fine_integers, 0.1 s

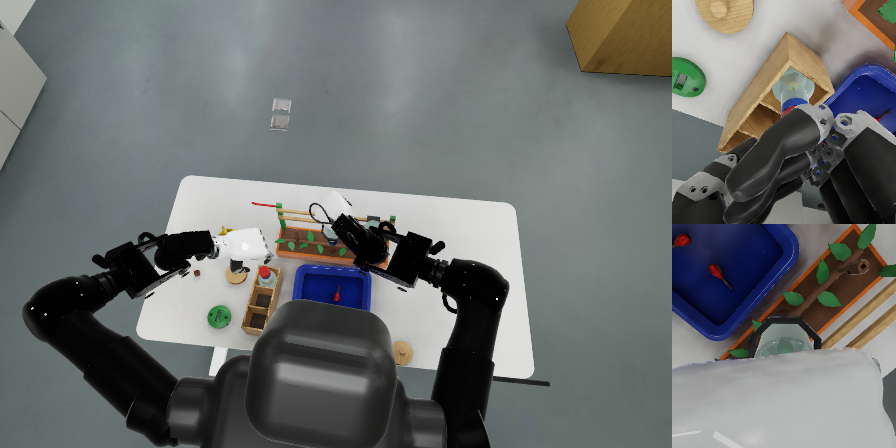R 471 -8 204, 0 0 -100, 73 68 0, 64, tips -37 118 193, -32 201 194, -41 131 146, -61 134 136, -82 139 129. L 357 187 160, -34 -22 -92, 51 -86 2, 39, tips 52 106 186, 56 181 197, 56 125 144, 76 130 135, 97 134 126. Camera -5 -34 1180, 44 2 -90, 8 -100 2
47107,-761,20446,12506,28818,15,6384,-3676,11800,19304,-3233,20102,19439,-4127,13062,14573,-6140,13365,13620,-8228,13936,12855,35667,18747,15976,28547,7833,-5881,3887,5197,10637,18562,5562,18078,19656,5580,12459,14363,7641,12972,13464,9670,13374,12553

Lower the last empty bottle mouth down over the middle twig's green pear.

47141,-775,20552,12402,28857,33,7092,-3676,11800,19304,-3203,20198,19405,-4127,13062,14573,-6140,13365,13620,-8228,13936,12855,36621,22150,14173,28125,9049,-5761,3601,5198,10648,18562,5562,18078,19656,5580,12459,14363,7639,12972,13462,9670,13374,12553
